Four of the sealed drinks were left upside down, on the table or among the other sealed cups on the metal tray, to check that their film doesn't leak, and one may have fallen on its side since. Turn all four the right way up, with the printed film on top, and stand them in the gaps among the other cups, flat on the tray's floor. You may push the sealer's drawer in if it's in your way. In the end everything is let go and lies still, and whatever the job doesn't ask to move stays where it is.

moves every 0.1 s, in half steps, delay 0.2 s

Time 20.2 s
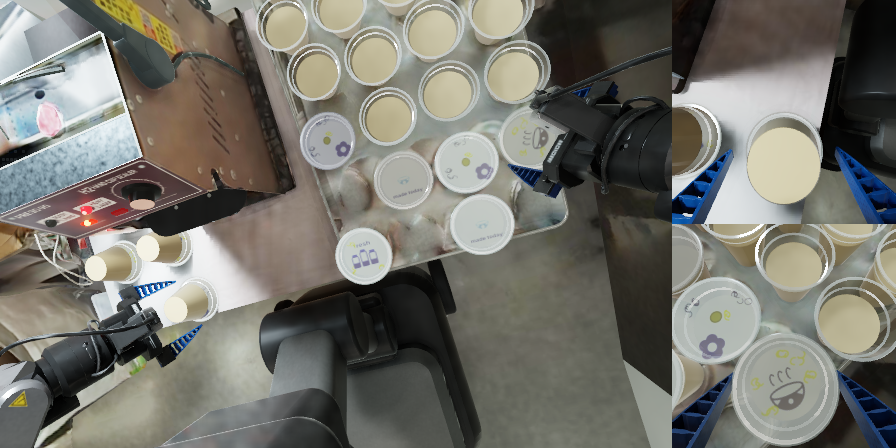C602 R548658271456587522544500590096e573566197 L392669192544585529555500417101e359579115

hold
hold
R500504500 L502502500500500500460
R500506500 L502502500500500500460
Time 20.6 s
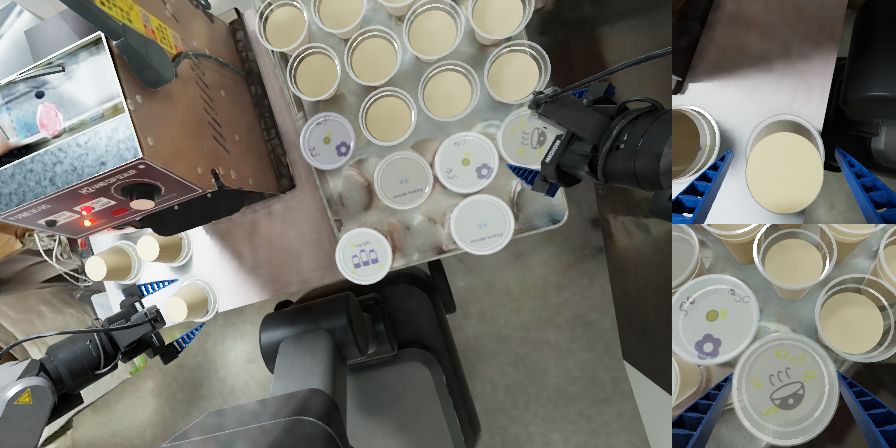C602 R548659271456587522544500590096e573567197 L393670193544585529555500417101e359580116

R498506500 L500500500500500500460
R498506498 L500500500500500500460
R498506498 L500500500500500500460
R500506500 L500500500500500500460
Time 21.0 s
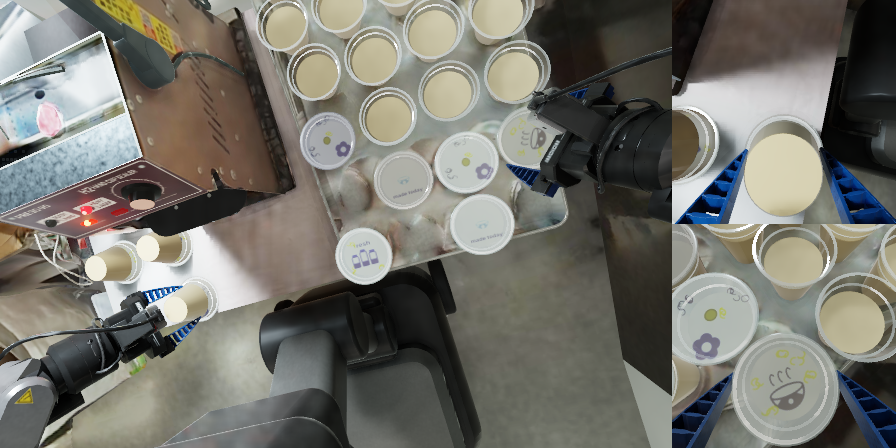C602 R548660271456587522544500590096e573567197 L393671193544585529555500416070e359580116

R500506500
R500500500
R500500500
hold
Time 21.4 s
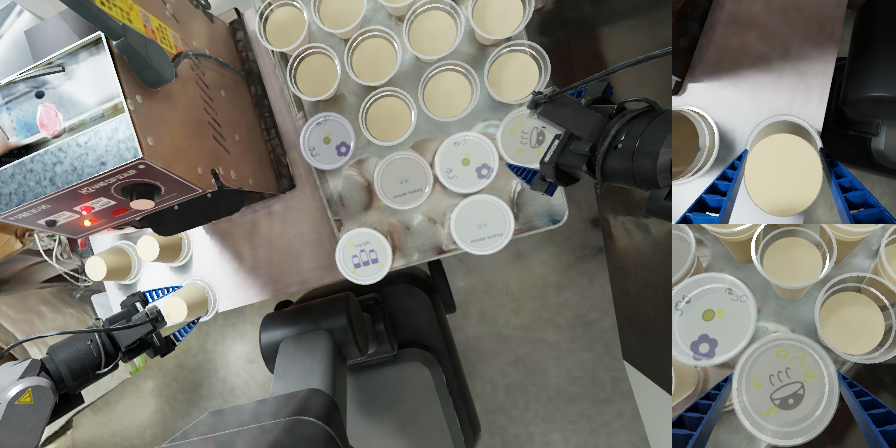C602 R548660271456587523544499590096e572568198 L393671193544585529555500417070e359580116

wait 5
R500500500500500500514 L500486500
R500500500500500500505 L500472500
L504448503
L506434503
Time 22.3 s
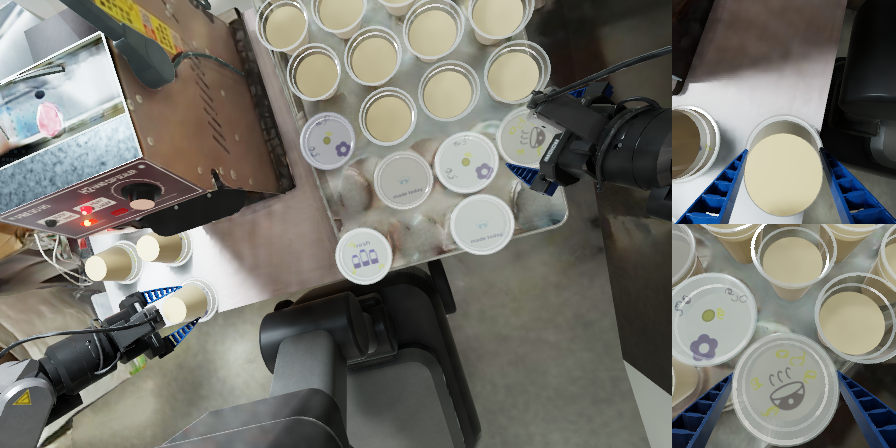C602 R548660271456587522544499590098e572568198 L393669193544585529555500417070e358579116

R509484495 L522422512502498490490
R518468491 L539414519499496480490
R507446473497502506500 L556420528499490467490
R491430456494502511500 L569430536501488458490e509524506
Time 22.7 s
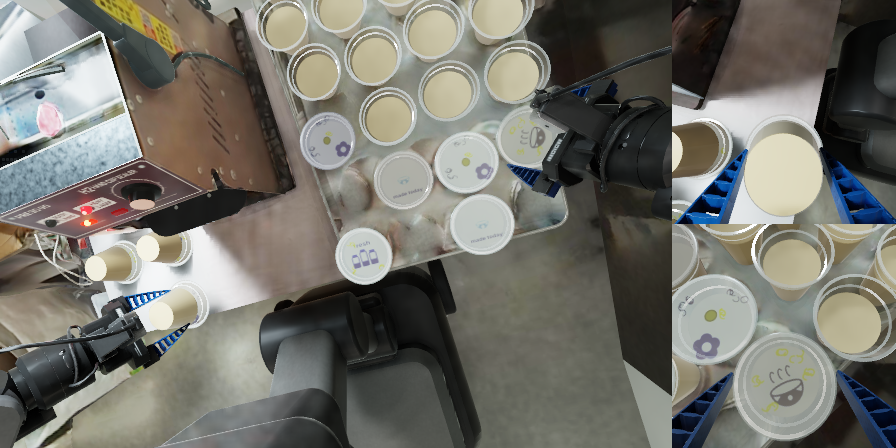C602 R549658271456587523545500590100e573566197 L397655194548582529557496418070e356574115

R459434441483506530500 L576442541500486453490
R432444434474512546500 L576450543498484451490
R423452439473516552500 L580454542498486449490
R426458443471516554500 L582454542498486449490
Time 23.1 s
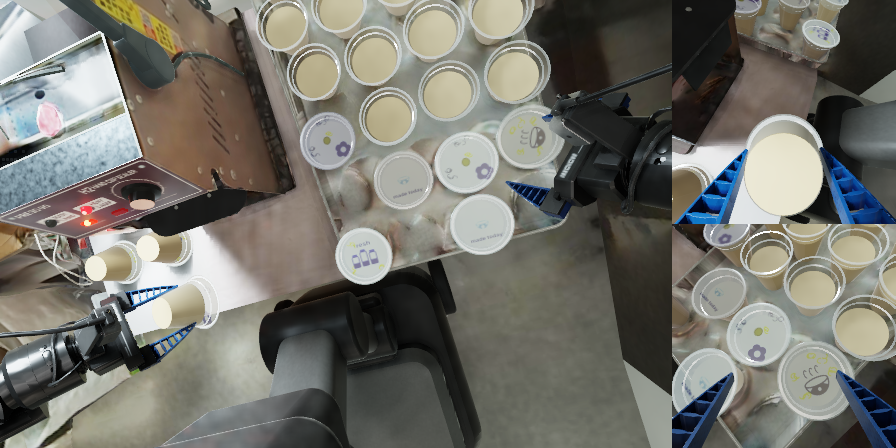C602 R545646264446582518546511588100e575560192 L410642200566567533560480422070e357577116

R426460445471514554500 L584454542498486449490
R422460447473514554500 L585454540498484449490
R422460447471514556500 L583454540498484449490
R422460447471514556500 L583452540498486449490
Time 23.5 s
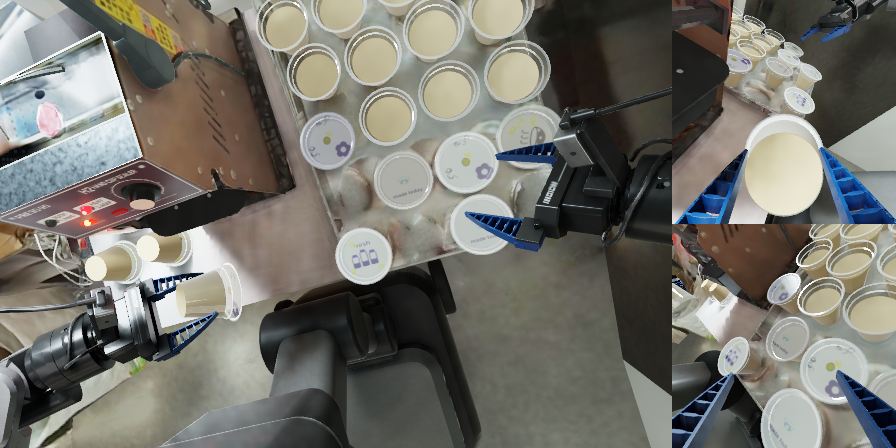C602 R526635250416554510542551575100e573566186 L429632210583536542555454430070e366590119

R422460447473516554500 L582452542498486449490
R420458444471516556500e481528458 L580452542498486449490e595552512
R422460443471514556500e479526458 L575456537500486453490e597542512
R426466443471512552500 L568460531499486457490
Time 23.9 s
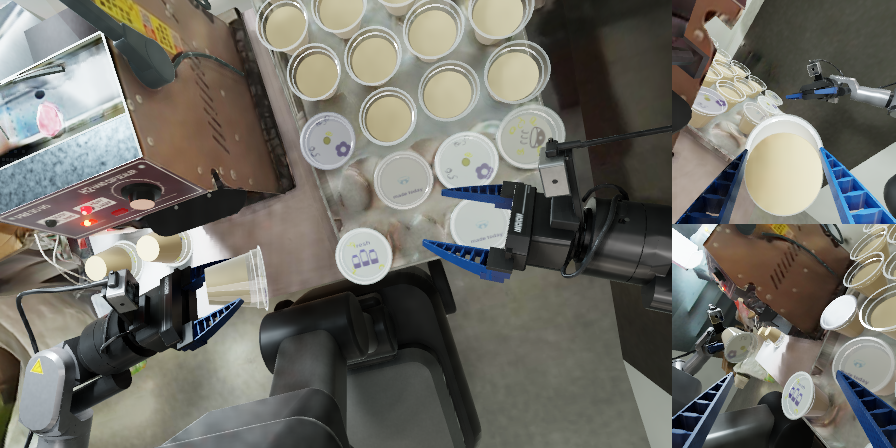C602 R510625240402518513522579558100e569575178 L446622218586505551541435437070e380600122

R425466449477510543500 L558466528496490461490
R425470453480508535500 L553468525498492465490
R433476463488506522500 L543474519498492473490
R440484470494504511500 L536478516500492478490e525506510
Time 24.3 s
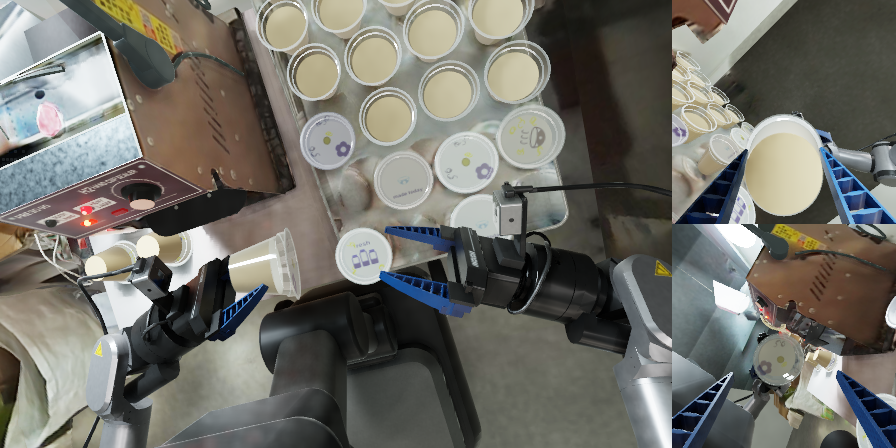C602 R494618229403487520496591541100e564581169 L459615225579482558526424441070e397607124

R455490480497502506500 L526482512499494482490e506506511
R466496486e501494494 L523486506498500486490
R483500493e506494501 L511490506501500492490
R495500495 L504494503
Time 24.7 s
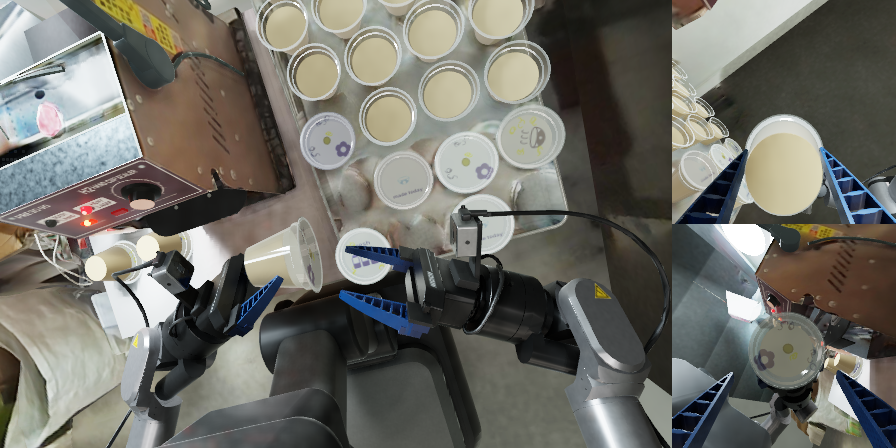C602 R483615224405480523490592537100e560582163 L466611228573471562517420443070e403608126

L502496500
L500494500
L500494500
L500494500
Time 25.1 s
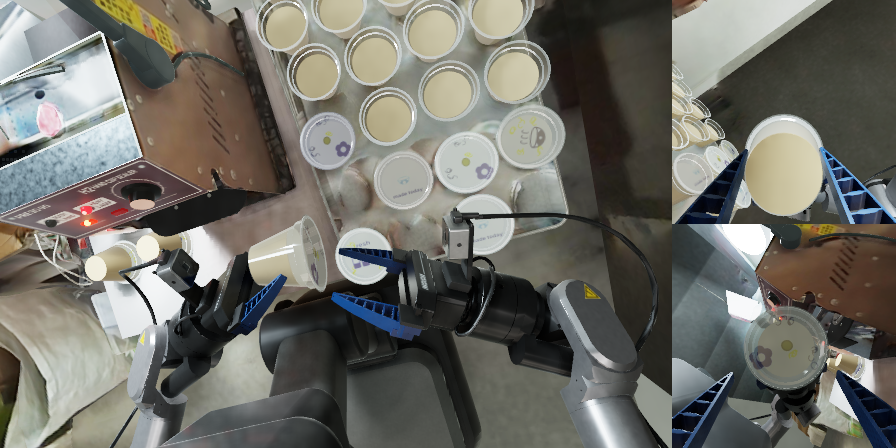C602 R482615223405480523489592537100e560582163 L467611229572469562515420442070e404608127

L500494500
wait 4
R489494508
R477488518
R466482525
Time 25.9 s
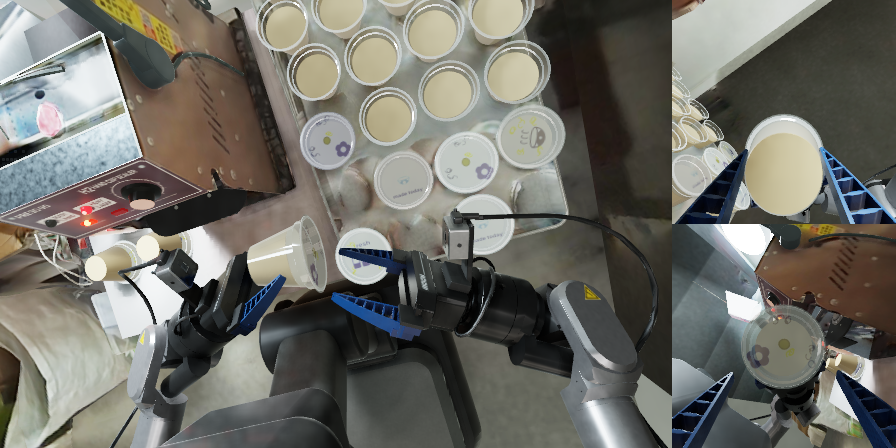C602 R482615224405480523490592537100e560582164 L467610229572469562515420442070e404608127

R461482528
R468484523
R477486518
R488492510
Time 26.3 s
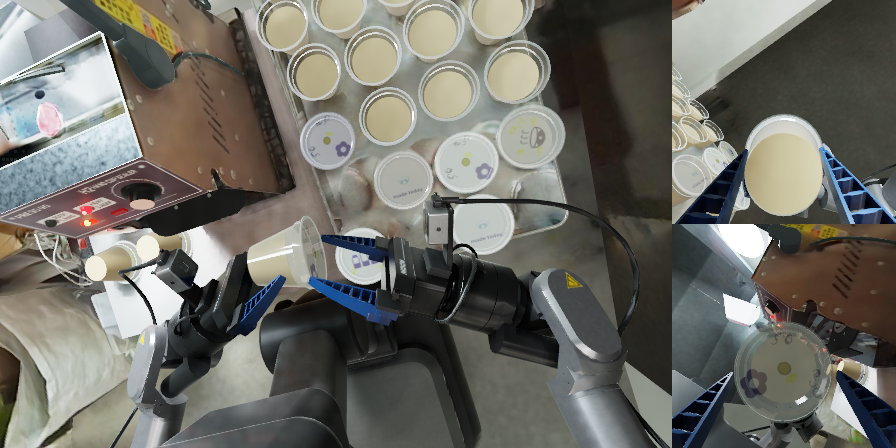C602 R475612229405480524490592537100e560583165 L467610229572469562515420442070e404608127

R495498503
hold
hold
hold
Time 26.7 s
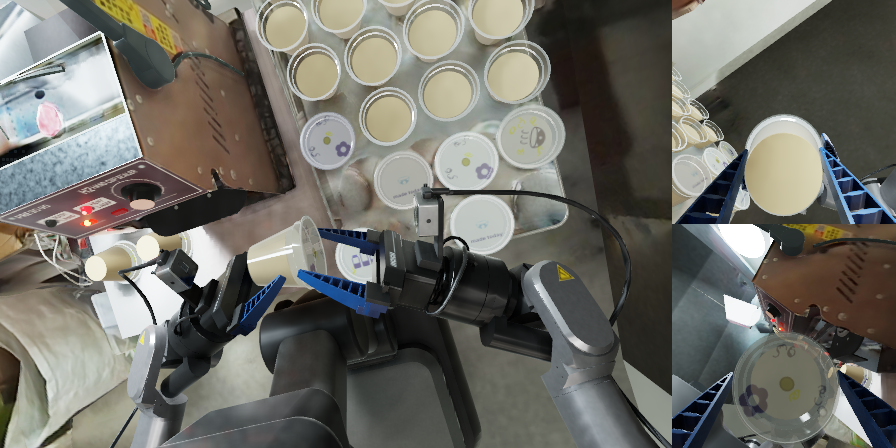C602 R473610230405480523490592537100e560584166 L467610229572469562515420442070e404608127

R498500500500500500460
R500500500500500500460
R500500500500500500460
R500500500500500500460
R500500500500500500460
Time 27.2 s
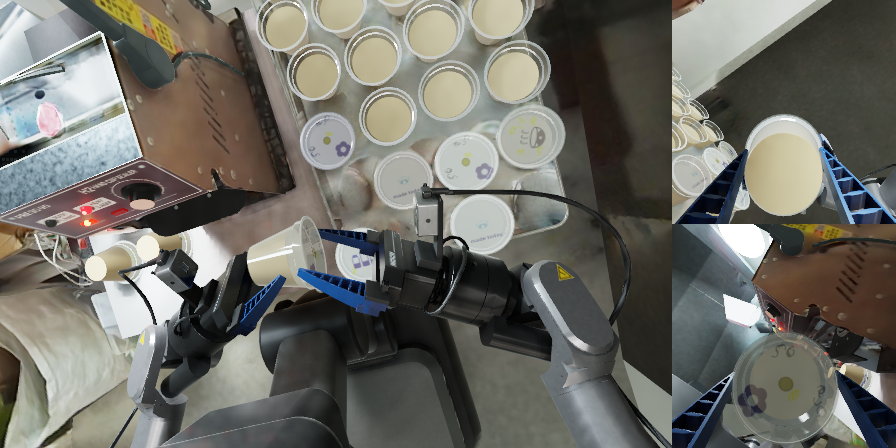C602 R473611230405480523490592537096e560584167 L467610229572469562515420442070e404608127

hold
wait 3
L500500500500500500532
L500500500500500500532
L500502500500500500526
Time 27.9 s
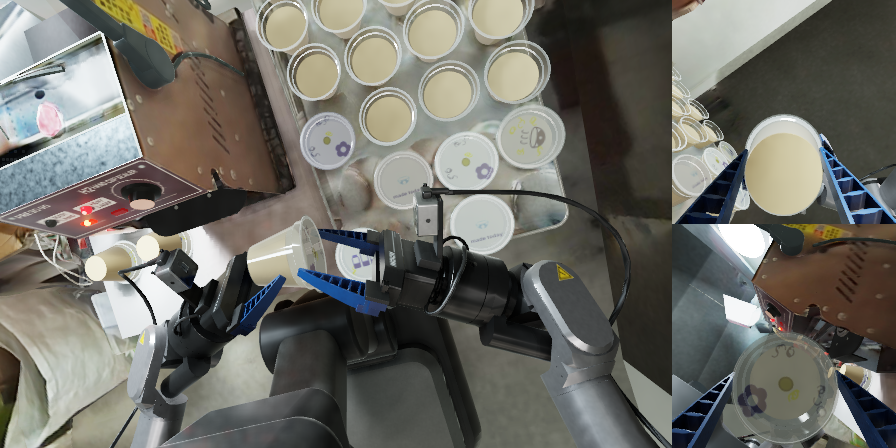C602 R473611230405480523490592537096e560584167 L467610229572469562515420442070e404608127

L500502500500500500507
hold
hold
hold
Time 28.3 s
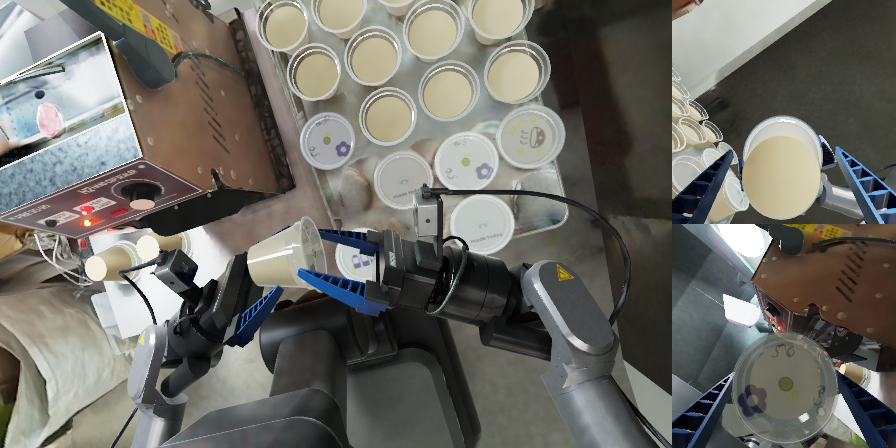C602 R473611230405480523490592537096e560584167 L467610229572468562515420442101e404608126

R512498504 L485506491
R525500506 L470508483
R545506509503500496490 L446516473497498504500
R557510511503498494490 L429518466e446480471
R573518514509496481490 L407526464494498513500e429470462
R582524518515492470490 L394534464490498525500
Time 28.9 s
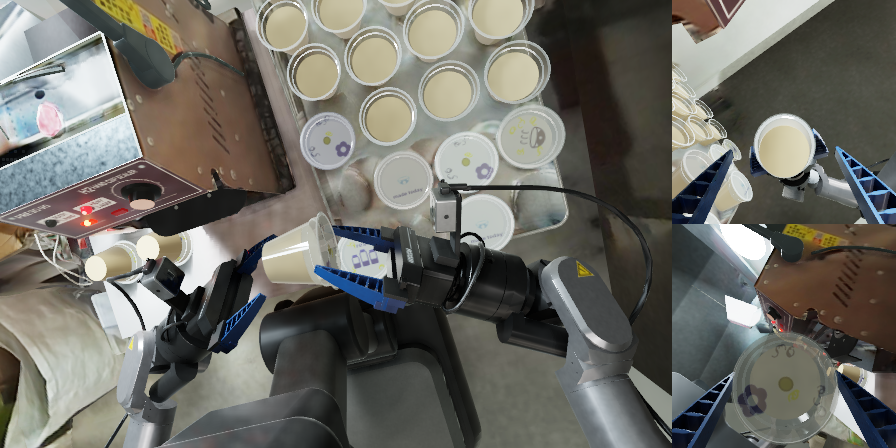C602 R479611232405481523490592538096e562582168 L459612225572469562516420442101e400606123

R583526516519490461490 L386534467488494537500
R579526515522490455490 L387536469484492546500
R579526513524488455490 L387538469482490550500
R579528513524488455490 L386538469482490550500
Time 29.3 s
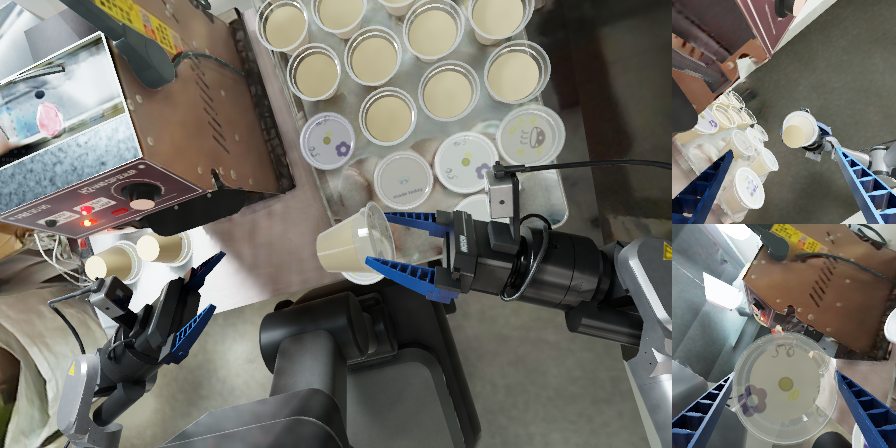C602 R493615235402496517505589546096e568576173 L440618219574485566530420448101e386599116

R579528513522490455490 L386538467481492552500
R579528513522490455490 L387536469481492552500
R581526513522488455490 L387536469481492552500e464420474
R581526513521488457490 L386536469481492552500e471424479
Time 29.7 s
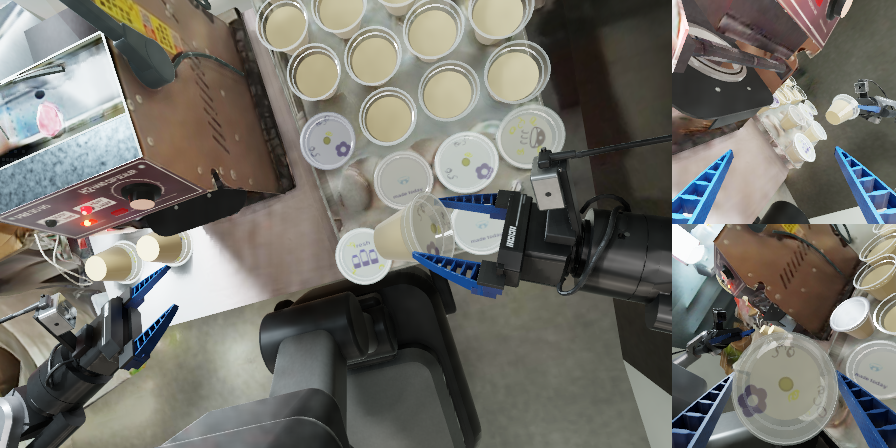C602 R511621238405530511529571564096e574563177 L412627212566525571564433463101e371580106

R581526513521490457490 L386536469481490552500
R581526513522490455490 L388536467480492549500
R577524513521490457490 L388536467480492549500
R575522512521490459490 L386534469481492552500
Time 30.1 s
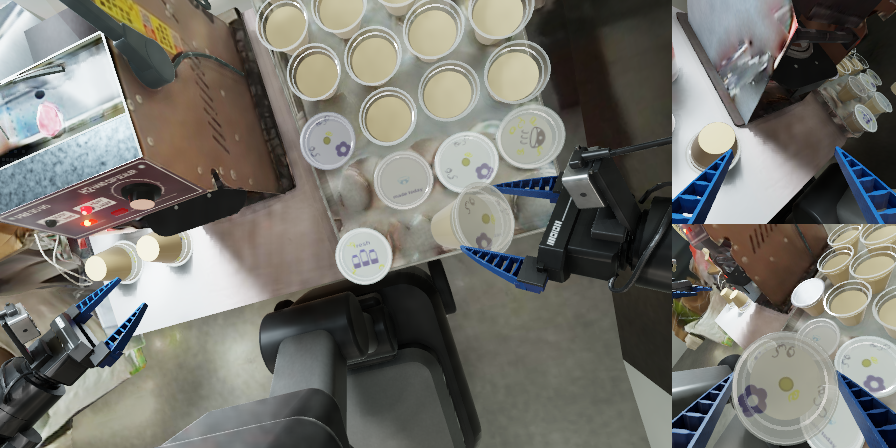C602 R526626241416553510542551575096e576554178 L391634207548553570586454475101e364566102

R567520511518490462490 L395534471482494546500
R561518510518490464490 L403534472483496540500e486474512
R553516509515492468490 L414534478489498529500e497506504
R547514508512494474490 L421532489495498517500
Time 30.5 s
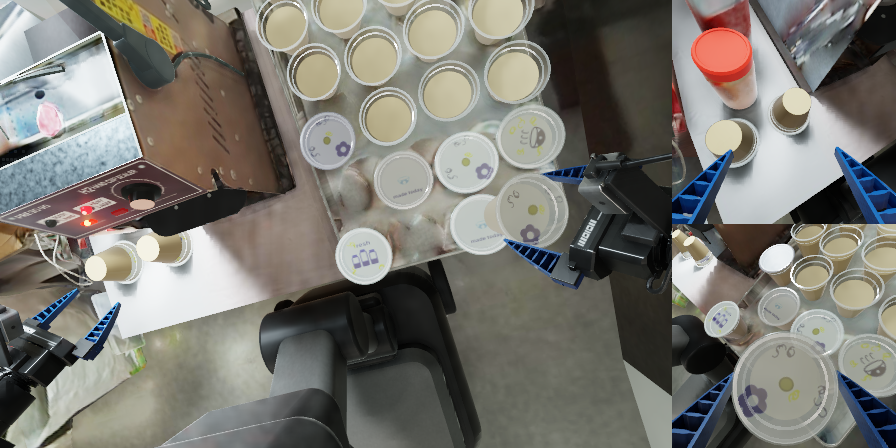C602 R543631244437576515548522585096e576547176 L364643200518577562598488487101e355549106

R540512505511494480490 L440534496496498510500
R534510504509494481490 L455536503
R526508504507496485490 L478530511
R520506503506496489490 L491526515e496534510
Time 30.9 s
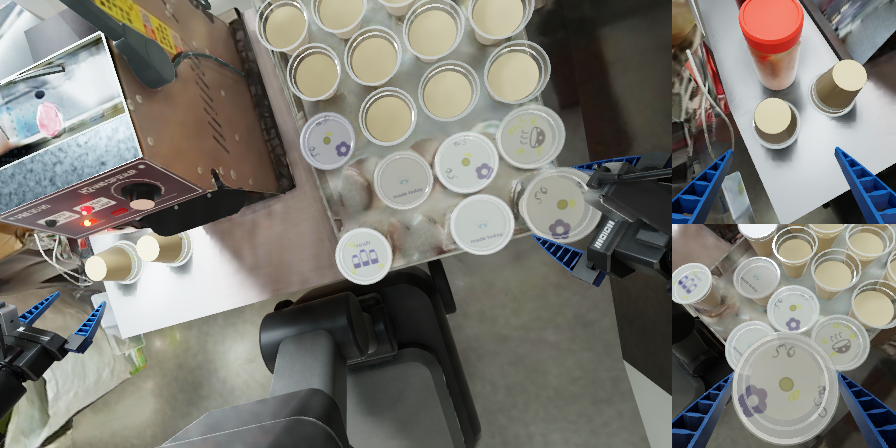C602 R552634245450585520546506589096e576544174 L349650198507581559599499488101e354551107

R512504502503498494490 L500514510e502526502
R504500501 L501504504
hold
hold
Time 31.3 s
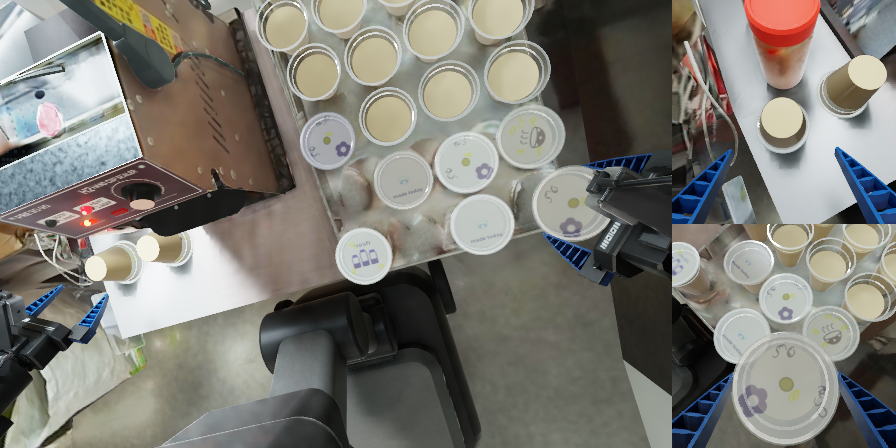C602 R555635246455587522545501590096e576543173 L347654200507581559599499489101e353556110

R502514500 L501512506
R502528500 L502522514
R500548500 L502534523
R498560502 L503542531
R498564502 L505546533
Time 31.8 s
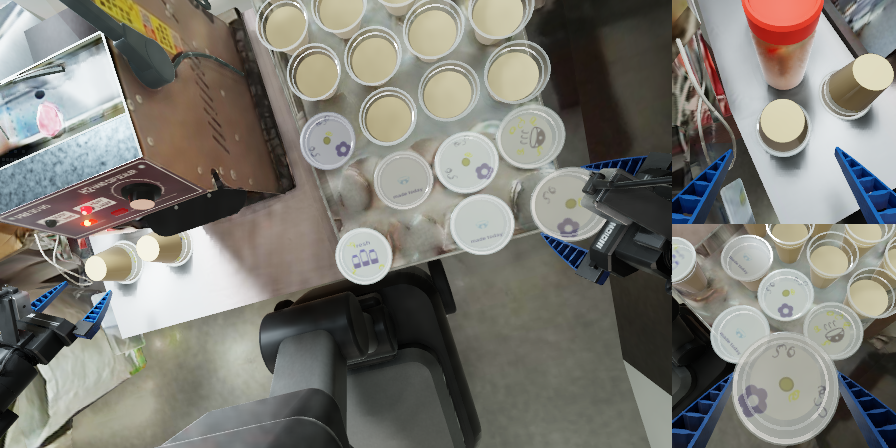C602 R555639246455587522545501589096e576545174 L347657202507581558599500489101e353559111

R500564502 L506544535
R500556502 L505538529
R498548502 L506532525
R499534504 L503524519
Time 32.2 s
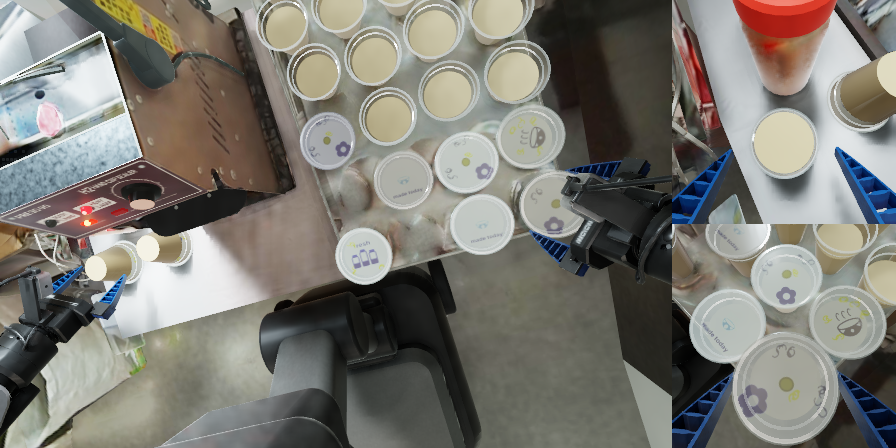C602 R555652245456587522545501589096e576552177 L347666208507581559599500489101e353570116

R499526504 L504518515
R501514504e496520497 L501510508
R500504502e497512495 L502504502
hold
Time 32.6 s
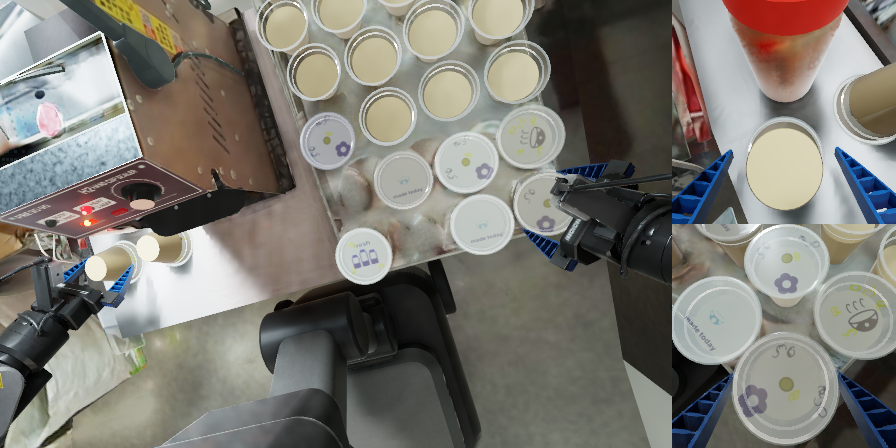C602 R555659245455587522545501589096e576557179 L348670212507581559599500489101e354575119

hold
hold
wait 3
R502502502 L500500500500500502460
R502504502 L500500500500500502460
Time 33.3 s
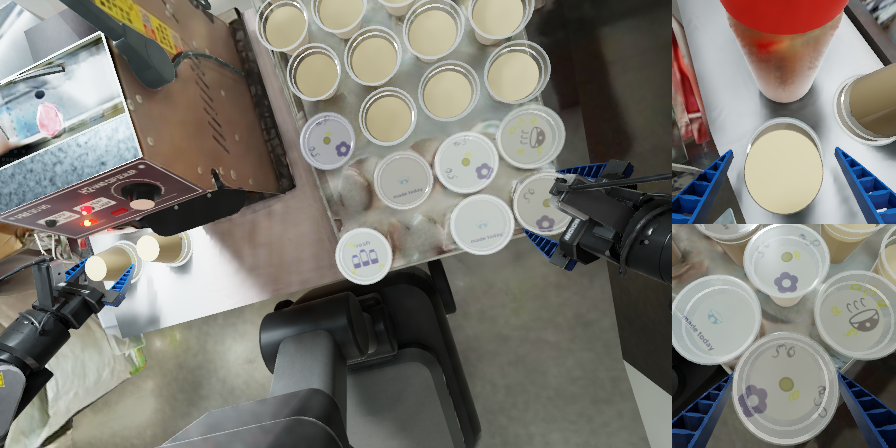C602 R555659246456587522545500589096e575558178 L348670212507581559599499489101e354575119

R502506500 L502498502500500500460
R502506500 L500498500500500500460
R502506500 L500498500500500500460
R502506498 L498498500500500500460
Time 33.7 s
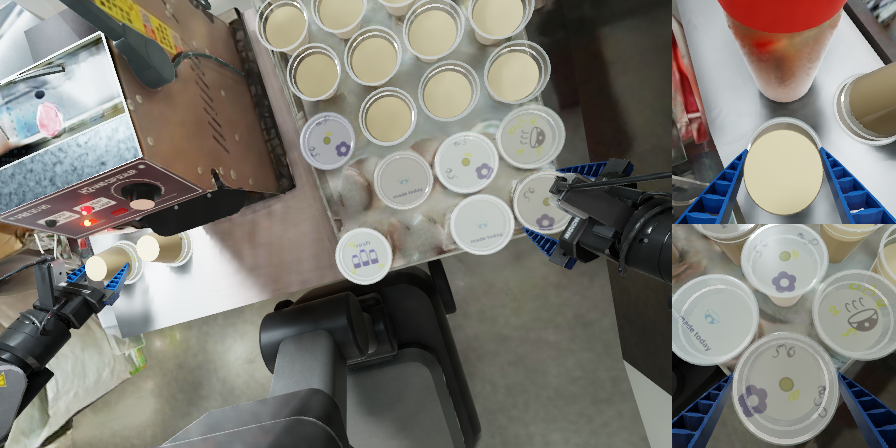C602 R555660246456587522545500589096e575559178 L348671212507581558599500488070e354576119

R500506498
R500506498
R500500500 L500500500
hold
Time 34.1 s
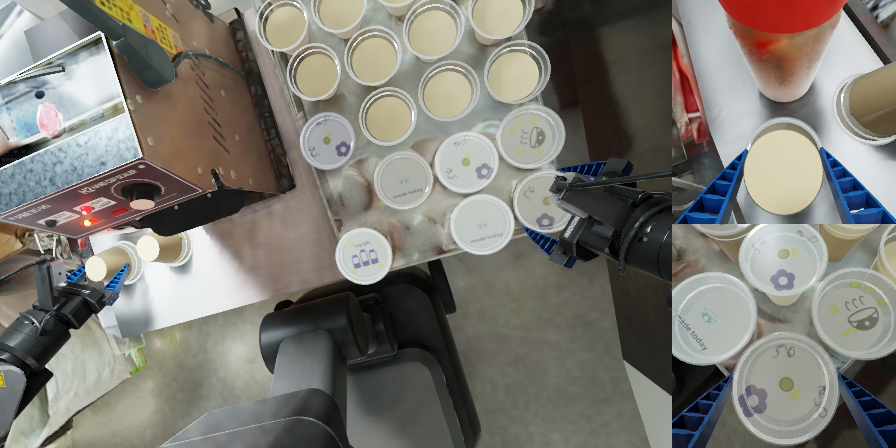C602 R555660246456587522545500589096e575560179 L348671212507581558599500488070e354575119

hold
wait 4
R500500500500500500514 L503484492
R500500500500500500506 L507468485
R500500500500500500505 L514444474
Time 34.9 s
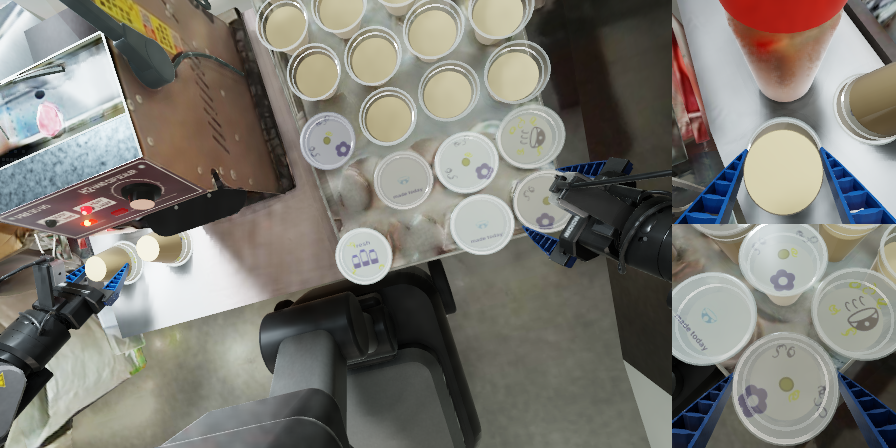C602 R555660247456587522545500589096e575560179 L348671212507581558599500489070e354575119

L526428468498502498490
R509484495 L555422473500508486490
R518468491 L580420481502510476490
R498444486501502504500 L597432492504514464490e495456491
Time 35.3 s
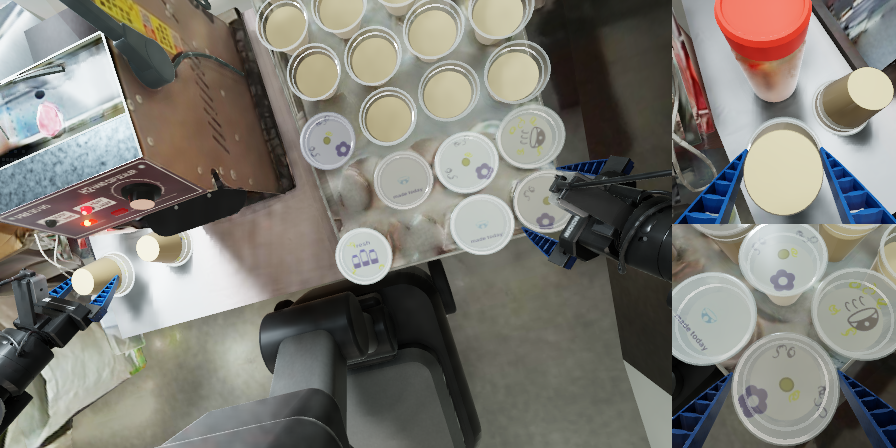C602 R555660247456587522545500589100e575560179 L352659208508581559599499488070e353566113

R490460488501502504500 L561464496502510474490e503490494
R483456483503504507500 L562466502503510470490
R438446482504516527500 L598454508509516455490
R400442481505524545500 L611448518515514448490
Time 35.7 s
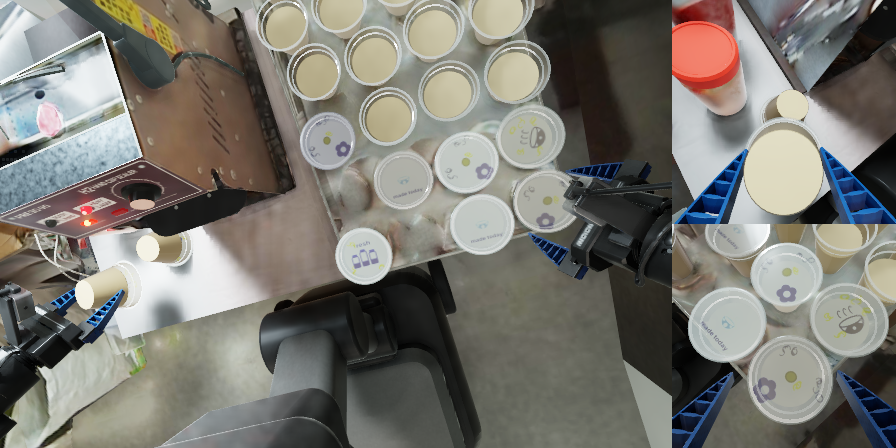C602 R555651245453585524546500589100e575555174 L370645205532574559595476478070e352557111

R389450482499526555500 L610450522515512448490
R389454484493524558500 L614452523515512448490
R392456480488518559500e469558465 L615454527517510448490
R394456479486512561500e468562472 L617456527517506446490e552592517
